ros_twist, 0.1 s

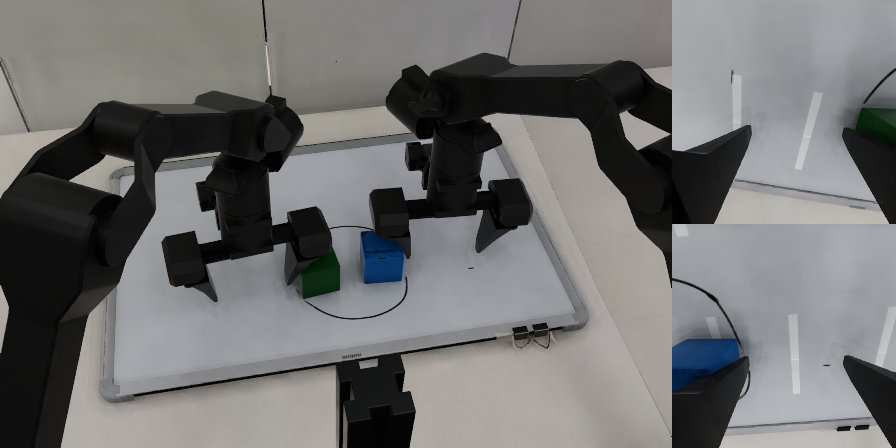R 381 -149 28, -3 0 -100, -6 -100 1, 86. L 365 95 24, -4 3 -100, 14 -99 -4, 86. Camera -163 79 709, 66 -11 -74, -16 -99 0

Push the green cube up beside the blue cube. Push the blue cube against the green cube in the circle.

right_twist: {linear: {x: 0.027, y: 0.027, z: -0.002}, angular: {x: 0.01, y: 0.00, z: 0.31}}
right_gripper: {position: 0.086}
left_twist: {linear: {x: 0.022, y: -0.032, z: 0.000}, angular: {x: -0.02, y: -0.07, z: -0.23}}
left_gripper: {position: 0.086}
